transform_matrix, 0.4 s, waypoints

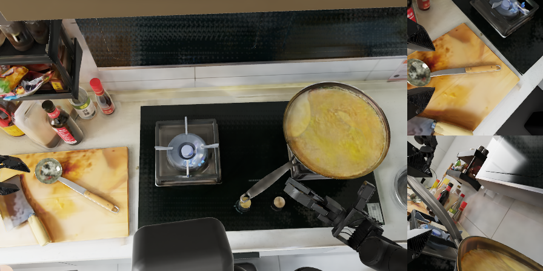R 303 -292 168, 61 79 5, 43 -28 -86, 73. L 339 437 220, 6 -48 -87, -74 56 -36, 54. Camera 36 -35 1211, 38 -3 -93, -5 -100 1
right matrix: 0.666 0.432 0.608 0.303 -0.540 -0.283 0.792 -0.292 0.515 -0.856 0.045 0.168; gripper: 0.073
left matrix: -0.667 -0.743 0.058 0.339 -0.669 0.564 -0.484 0.437 0.327 -0.362 -0.873 0.220; gripper: 0.054

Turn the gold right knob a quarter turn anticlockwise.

right matrix: 0.655 0.223 0.722 0.250 -0.449 -0.654 0.609 -0.303 0.607 -0.723 -0.328 0.172; gripper: 0.062
left matrix: -0.667 -0.743 0.058 0.338 -0.670 0.564 -0.484 0.437 0.326 -0.362 -0.873 0.220
